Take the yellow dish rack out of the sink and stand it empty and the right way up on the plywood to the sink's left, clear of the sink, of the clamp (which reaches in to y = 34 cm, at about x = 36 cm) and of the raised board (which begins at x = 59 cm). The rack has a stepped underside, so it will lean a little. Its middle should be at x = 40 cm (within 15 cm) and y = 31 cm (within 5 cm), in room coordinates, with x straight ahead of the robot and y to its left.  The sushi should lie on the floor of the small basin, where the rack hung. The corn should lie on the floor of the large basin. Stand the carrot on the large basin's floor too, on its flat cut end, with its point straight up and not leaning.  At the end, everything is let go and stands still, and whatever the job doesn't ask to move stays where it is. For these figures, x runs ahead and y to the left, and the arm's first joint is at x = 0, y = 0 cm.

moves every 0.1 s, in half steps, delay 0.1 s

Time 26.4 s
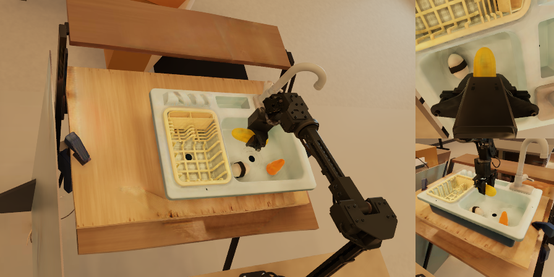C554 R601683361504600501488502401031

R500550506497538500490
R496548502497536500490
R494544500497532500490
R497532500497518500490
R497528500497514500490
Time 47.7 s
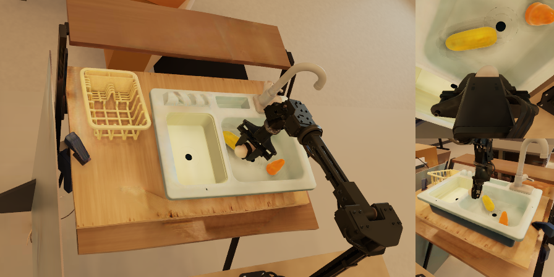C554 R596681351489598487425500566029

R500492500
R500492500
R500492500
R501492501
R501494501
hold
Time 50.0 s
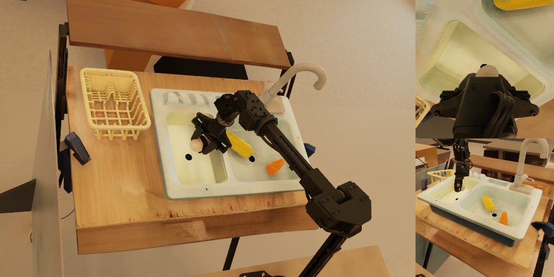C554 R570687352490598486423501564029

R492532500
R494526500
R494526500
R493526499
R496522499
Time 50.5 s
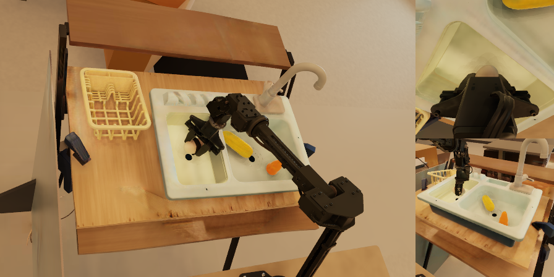C554 R568692353490599486423501564029

R497522497
R496524499
R494528497
R497524497
R498518496
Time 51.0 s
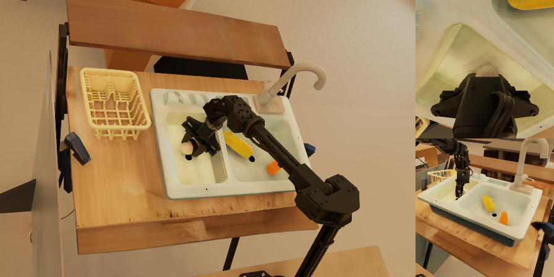C554 R568694353490599486423501564028

R498512496
R498512496
R498512496
R498508496
R500506500
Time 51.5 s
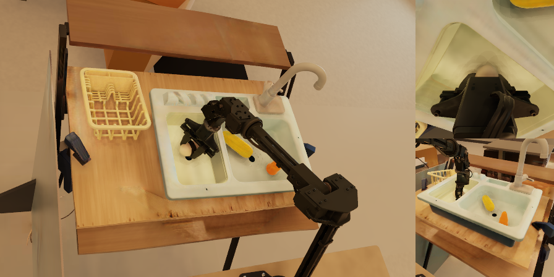C554 R568695353490598486423501564028

hold
R500502500500498500474
R499500499500498500530
R500500500500500500530
R500500500500500500525
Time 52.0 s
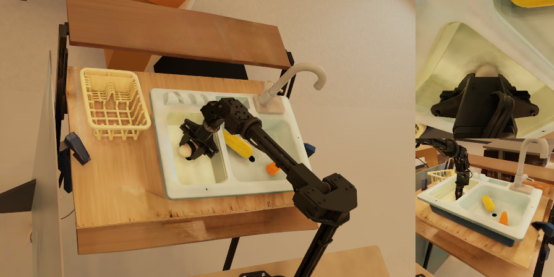C554 R568696353490598486423502564049

R500500500500500500507
hold
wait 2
R504454504
R509408508
R511380515
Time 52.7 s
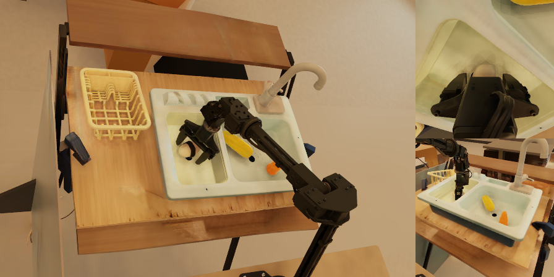C554 R568691352492598481422505562055

R512368522507502501500
R511416515506502500500
R510466509
R512492505
R512494505
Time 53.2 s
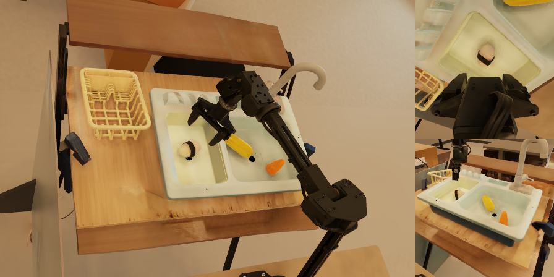C554 R567674353489598484421501561055

R512492505
R507494504
R503498503
hold
hold
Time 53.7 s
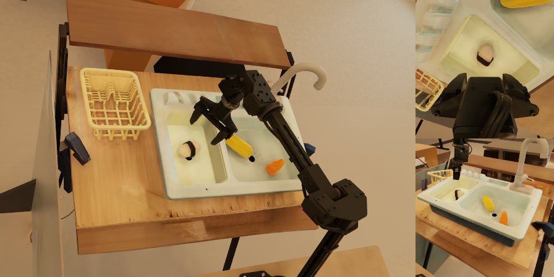C554 R568674354489598484422502562055

hold
hold
hold
hold
hold
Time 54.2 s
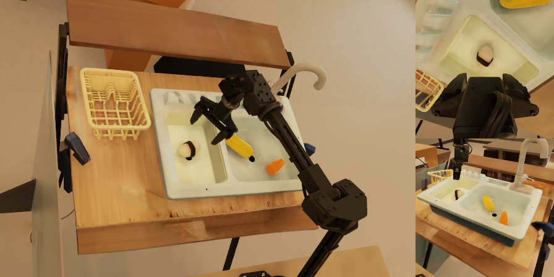C554 R568674354490598484422502562055

hold
hold
hold
hold
hold
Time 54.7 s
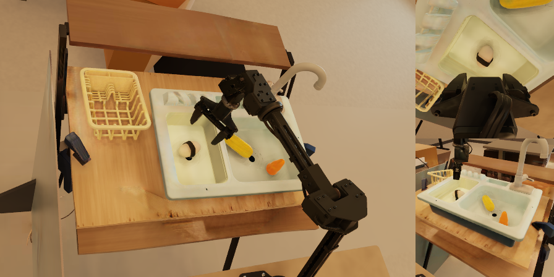C554 R568674354490598484422502562055

done
